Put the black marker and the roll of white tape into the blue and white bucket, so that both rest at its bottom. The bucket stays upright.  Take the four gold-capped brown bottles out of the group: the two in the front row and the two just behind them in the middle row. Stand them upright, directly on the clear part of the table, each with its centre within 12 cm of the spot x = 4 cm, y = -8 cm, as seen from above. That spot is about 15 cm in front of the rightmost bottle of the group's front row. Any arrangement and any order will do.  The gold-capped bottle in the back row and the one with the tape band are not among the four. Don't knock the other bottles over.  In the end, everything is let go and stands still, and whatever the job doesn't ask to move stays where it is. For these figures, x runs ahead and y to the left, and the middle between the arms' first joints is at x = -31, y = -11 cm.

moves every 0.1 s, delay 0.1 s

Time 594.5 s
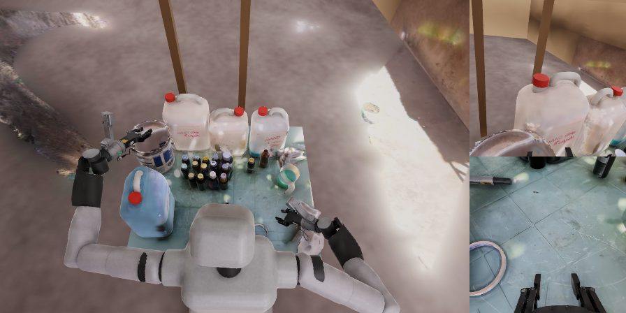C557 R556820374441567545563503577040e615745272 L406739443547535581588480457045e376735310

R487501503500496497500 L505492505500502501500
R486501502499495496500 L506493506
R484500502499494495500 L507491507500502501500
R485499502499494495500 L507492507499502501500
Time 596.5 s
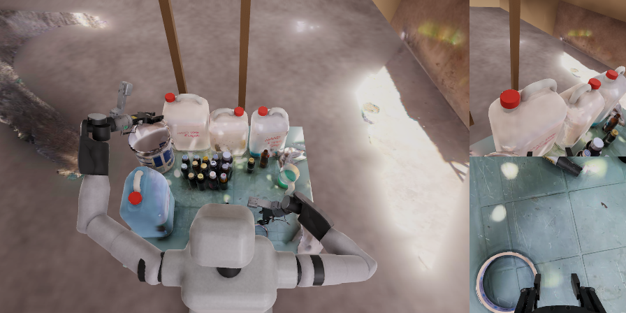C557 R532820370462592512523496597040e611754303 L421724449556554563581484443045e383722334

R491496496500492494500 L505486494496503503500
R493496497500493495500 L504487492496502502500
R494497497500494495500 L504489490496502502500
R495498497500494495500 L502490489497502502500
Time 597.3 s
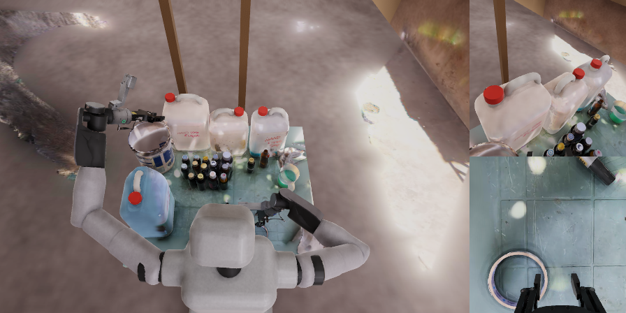C557 R528819367474596506506496600040e608753314 L424717442556563554578482439045e383712334

R497498497500495496500e500487518 L499493488
R500498500501495495500 L499494490498500501500
R499498499500496496500 L500495490
R498499497500496496500 L499495491499501500500e495489491
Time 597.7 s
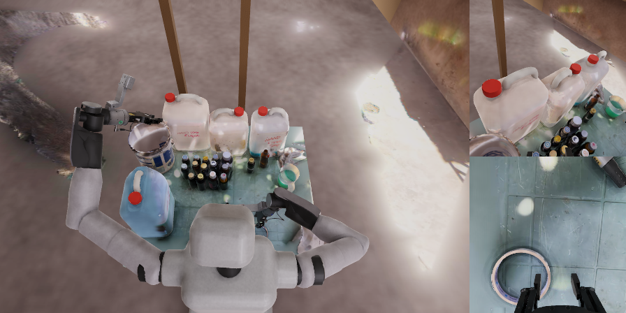C557 R528819366479598503499496600040e608750319 L423715437556565551577481439045e381710332

R499500498500496496500 L498496492e495489490
R498500497500495497500e499487515 L495496493
R499499499500496497500e500485515 L498496493
R502499502501497496500 L499497493
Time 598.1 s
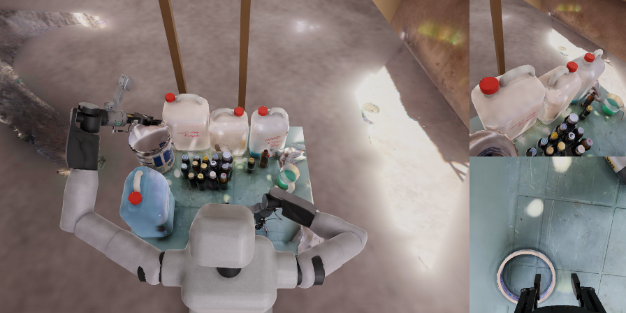C557 R527819364485599502492497600040e607747324 L423714434557565550576480439045e380707329

R500499500501497497500 L499497494500501500500
R500500499500498498500 L500497496e498491494
R500500499500497498500e498489511 L499498496e498491493
R500501499500497497500e497487514 L496498496
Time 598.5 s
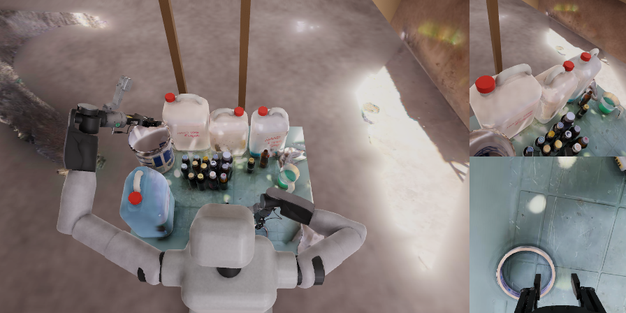C557 R527819363487599501488498599040e606745327 L423714432558565550576480438045e379706327

R502501501501497495500 L498498495500500499500
R500501501500496496500 L500498495
R499501499500496497500 L499499495
R500501500500497497500 L500498495e498493494
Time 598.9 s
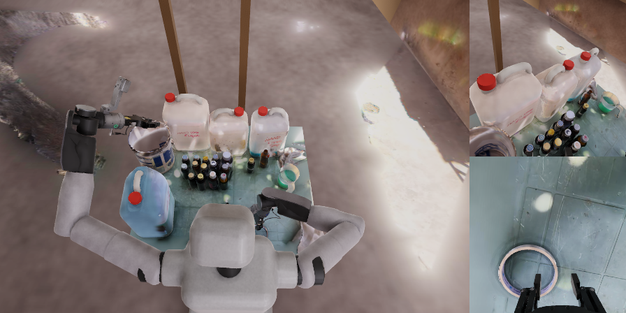C557 R527820363492600501483498599040e605741332 L422713430558565549576479438045e378705325

R500501499500497497500e495487513 L499498496e498492494
R500502501500497496500e494485515 L497498496
R502502503501496495500 L499498496499500500500
R501502501501496495500 L499499495
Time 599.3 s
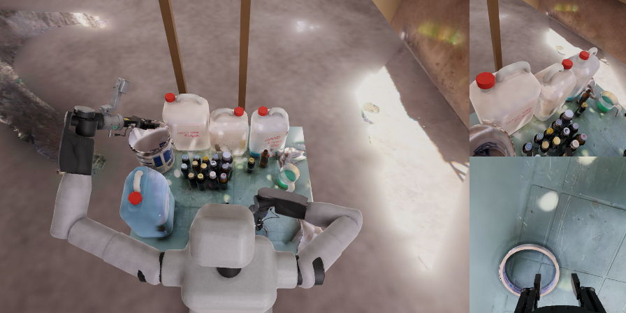C557 R527820363498600500479499598040e603738336 L422713428558565549576479438045e377704323

R501502500500498497500 L499499497
Re498492506
Re499492504
R501499503
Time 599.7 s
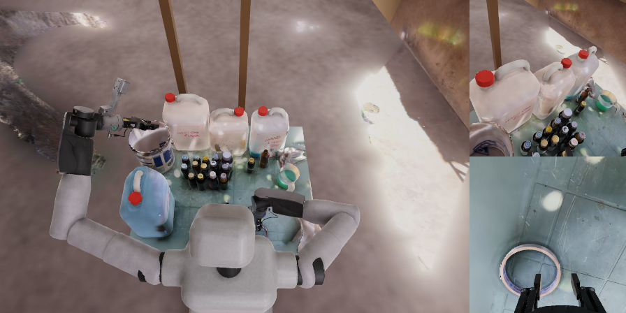C557 R527821362500600500477500597040e601736338 L422713428558565549576478438045e377704323

hold
hold
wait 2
R500502501
R501504502
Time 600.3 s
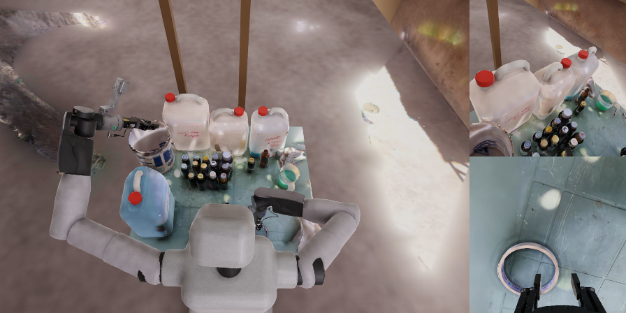C557 R527821363500600500477500597040e601736339 L422713428558565549576478438045e377704323

R501504502
R500505501
R500504501e498494504
R500504500e498493505
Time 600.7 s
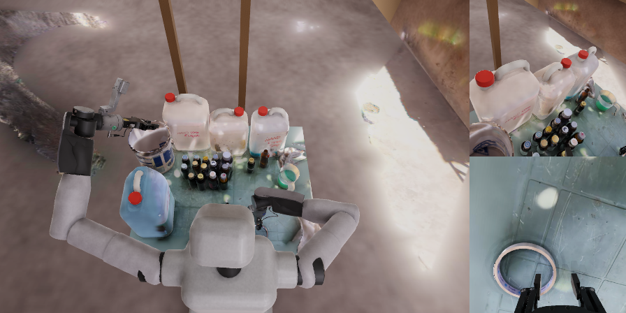C557 R527823363500600499477501597040e601736339 L422713428558565549576478438045e377703322

R502502504 Le499493496
R501503503 Le499491495
R500504502 L498499501
R500504501
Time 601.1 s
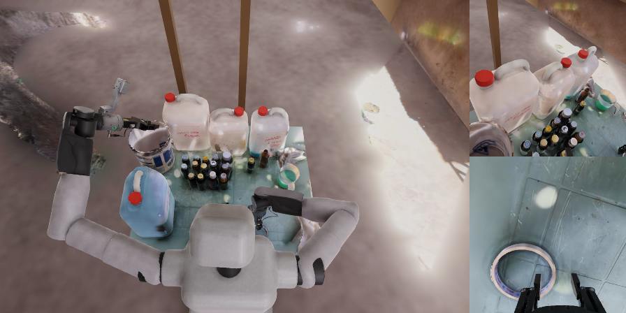C557 R528824365500600500477500597040e600734340 L422713428558565549576479438045e377702322

R500504500
R500505501
R500505501
R500505501
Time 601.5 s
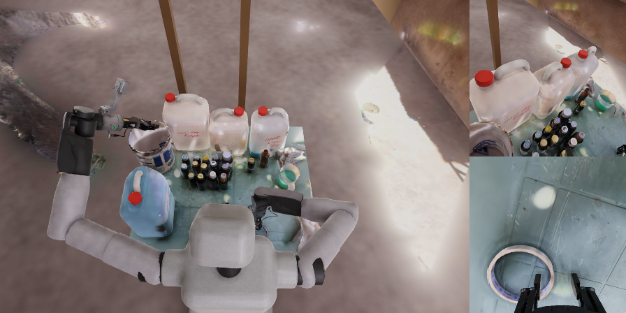C557 R528826365500600500477500597040e600735340 L422713428558565549576478438045e377701322

R500504500 Le500493496
R500504500e498497503 Le500492495
R500505500e498497503 L498500500
R501504502
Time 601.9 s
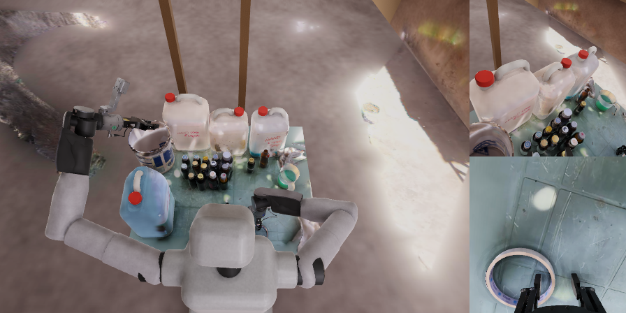C557 R528828365500600500477500597040e600735341 L422712428558565549576479438045e377700321

R501504501
R500503500
R500504499
R500500500
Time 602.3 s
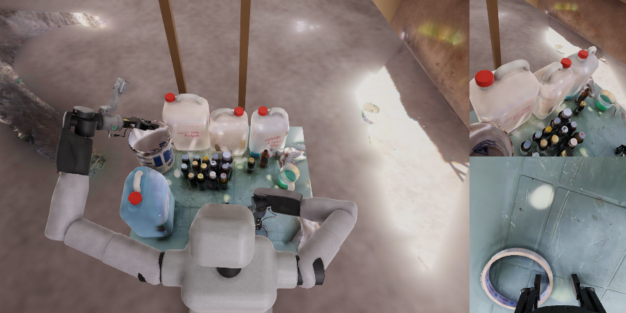C557 R528828366500600500477500597039e599735341 L422713428558565549576478438045e377699321

hold
R500499500
hold
R500500500500500500460
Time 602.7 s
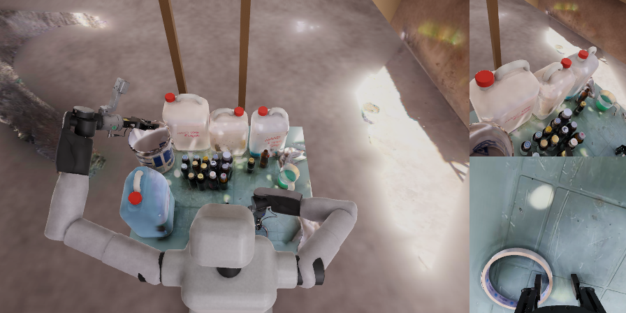C557 R528828366500600500477500597039e599735341 L422713428558565549576478438045e377699321

R500500499500500500460
R500500499500500500475
R500500500500500500495
R500500500500500500495
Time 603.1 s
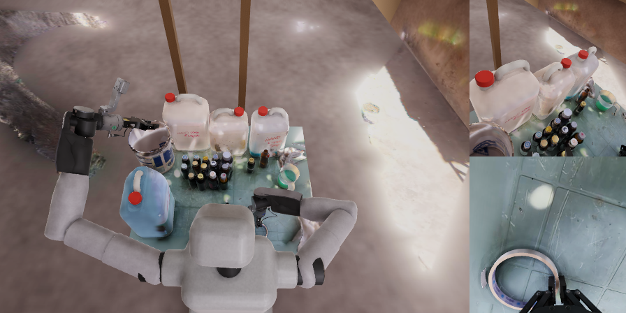C557 R528828366500600500477500597005e600734340 L422713428558565549576478438045e377699321

R500500500500500500495
hold
R499489502500500504495
R498478504500500507495
R493467518502501512495
R487462526503502517495
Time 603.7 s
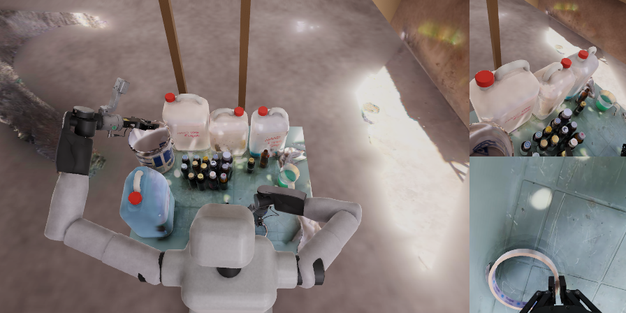C557 R526820367490599500477498597005e603733338 L422713428558565549576478438045e377699321

R484461533504504518495
R482463532504504518495
R479465533504504518495
R478465533504505517495
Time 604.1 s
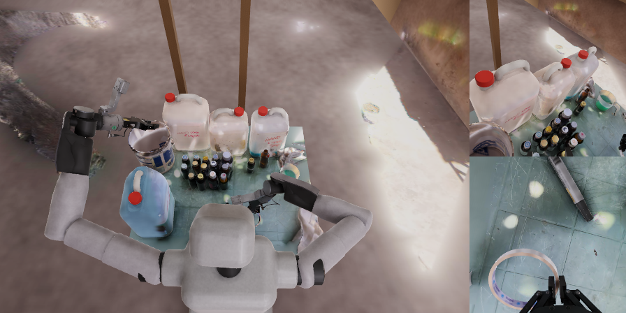C557 R517805380463593506483487598005e608732333 L422713428558565549576478438045e377699321

R475465534504506517495e498513497
R473465534504506517495e495516499
R470466531503506517495
R469466531503506517495
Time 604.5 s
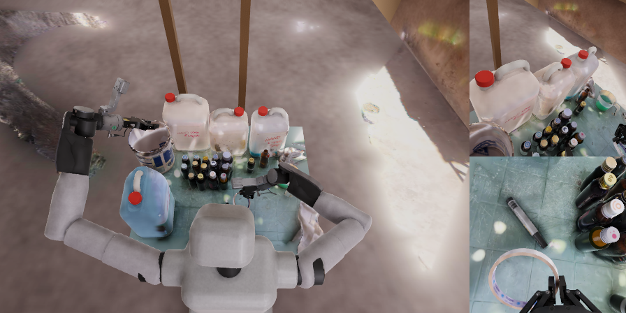C557 R506790394443581516496478598005e606735333 L422713428558565549576478438045e377699321

R468465531503506516495
R467466531502506514495
R465466530502506514495
R465466530502506513495e476517514
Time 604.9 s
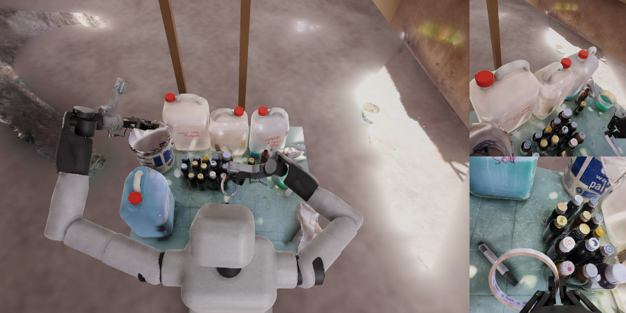C557 R491773409428564526511474596005e599740339 L422713428558565549576478438045e377699321

R465466529502506512495e473517514
R463466529502507512495
R463466527502507512495
R463466526502506511495
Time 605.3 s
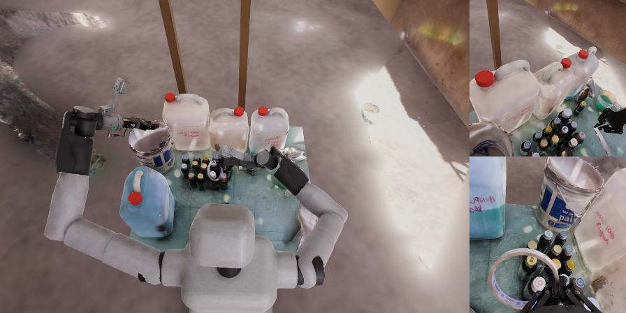C557 R478761420422552534524474594005e589744344 L422713428558565549576478438045e377699321

R462466526502506510495
R462464526502506509495
R461463525502507509495
R461463525503507509495e457503513
